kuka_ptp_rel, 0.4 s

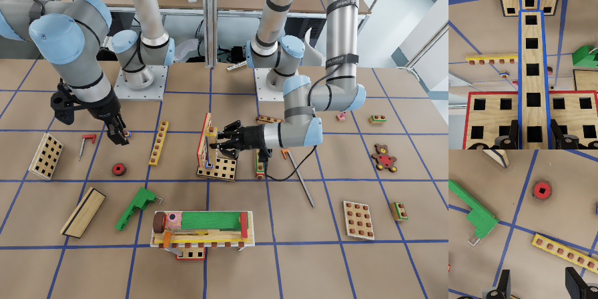R joints 89 -88 98 -101 -90 69, 510 -251 273, 0 0 -100, -94 -35 0, 59. L joints -88 -106 -108 -79 29 296, 498 24 215, -16 -88 -44, 98 -18 -1, 32. Camera 869 24 809, -50 5 -87, 2 100 4

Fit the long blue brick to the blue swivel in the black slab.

L: PTP_REL {A1 -0.32, A2 -0.51, A3 -0.49, A4 1.52, A5 -0.12, A6 -0.60}
L: GRIP(0.0)
